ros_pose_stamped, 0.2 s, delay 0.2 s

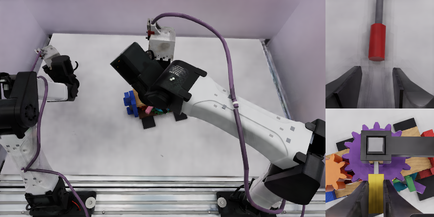R 336 8 252, 84 -4 -54, -5 -100 0, 13. L 509 436 34, 68 65 -33, 69 -72 0, 29. Camera -2 3 704, 46 -3 -89, 0 -100 3
right_pose: {position: {x: 0.3364, y: 0.0075, z: 0.2521}, orientation: {x: 0.877, y: -0.020, z: 0.479, w: 0.011}}
right_gripper: {position: 0.0126}
left_pose: {position: {x: 0.5085, y: 0.4356, z: 0.0340}, orientation: {x: -0.757, y: -0.303, z: -0.537, w: 0.215}}
left_gripper: {position: 0.0295}

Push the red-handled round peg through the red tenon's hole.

right_pose: {position: {x: 0.3481, y: 0.0075, z: 0.2526}, orientation: {x: 0.880, y: -0.024, z: 0.474, w: 0.007}}
right_gripper: {position: 0.0000}
left_gripper: {position: 0.0292}
